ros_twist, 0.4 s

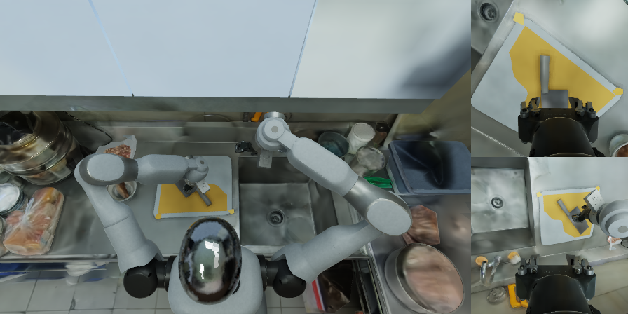R 433 -95 429, 35 24 -91, 0 97 26, 60. L 421 138 116, 17 13 -98, -63 78 -1, 66. Camera -97 -39 1279, 52 -2 -86, -1 -100 2

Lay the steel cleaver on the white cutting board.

right_twist: {linear: {x: 0.000, y: 0.000, z: 0.000}, angular: {x: 0.00, y: 0.00, z: 0.00}}
right_gripper: {position: 0.060}
left_twist: {linear: {x: 0.000, y: 0.001, z: 0.007}, angular: {x: 0.00, y: 0.00, z: 0.01}}
left_gripper: {position: 0.070}
